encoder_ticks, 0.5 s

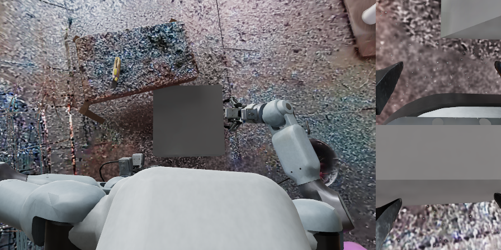R joints -64 56 8 93 -26 0 -62, 363 -121 136, 15 55 -82, 97 8 23, 101. L joints 50 -22 69 -127 -85 -18 -49, 115 179 144, 31 -16 -94, 11 -97 20, 101. Camera 109 14 1202, 18 1 -98, 7 -100 0
1325,2683,2145,3110,1748,2050,1341,101,2618,1801,2828,603,1078,1845,1486,101

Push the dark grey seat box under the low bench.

1353,2712,2118,3096,1744,2061,1326,101,2642,1783,2826,600,1078,1782,1434,101
